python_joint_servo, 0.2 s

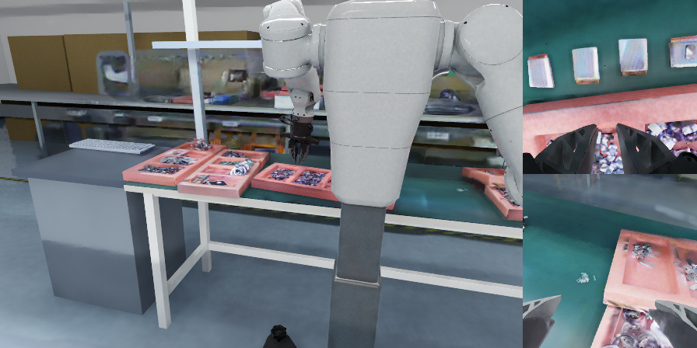R joints -111 -67 138 -113 -3 38 69, 356 -418 166, 74 28 -61, 36 -93 0, 79. L joints 159 77 -100 -75 -148 36 2, 476 259 57, 4 8 -100, -29 -95 -9, 15. Camera -859 0 464, 91 28 -32, 29 -96 0
right.servo_j([-1.942, -1.161, 2.405, -1.968, -0.047, 0.665, 1.207])
right.gripper.move(0.079)
left.servo_j([2.767, 1.336, -1.749, -1.316, -2.576, 0.620, 0.028])
left.gripper.move(0.015)

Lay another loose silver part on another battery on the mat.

left.servo_j([2.650, 1.199, -1.667, -1.550, -2.409, 0.521, 0.011])
left.gripper.move(0.014)
